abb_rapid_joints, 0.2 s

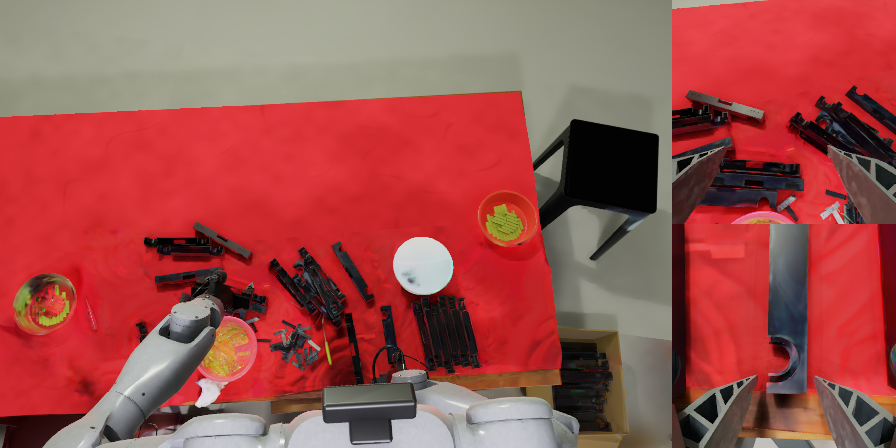R joints -94 -60 22 -79 70 11 -43, 152 -114 23, 24 1 -97, 7 -100 0, 44. L joints 96 -26 -54 -100 -63 19 11, 375 281 223, 58 -19 -79, -27 -96 4, 83. Camera 49 30 1524, 34 0 -94, -6 -100 -1
T_ROB_R: MoveAbsJ [-93.8,-59.7,21.8,-78.9,69.9,11.5,-42.9], vmax, fine, tool0;
T_ROB_R: g_MoveTo 44.2;
T_ROB_L: MoveAbsJ [95.9,-26.2,-53.6,-99.8,-63.2,19.2,10.5], vmax, fine, tool0;
T_ROB_L: g_MoveTo 82.6;

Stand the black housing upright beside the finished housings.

T_ROB_R: MoveAbsJ [-93.7,-59.8,21.8,-78.8,70.0,11.5,-42.3], vmax, fine, tool0;
T_ROB_R: g_MoveTo 46.4;
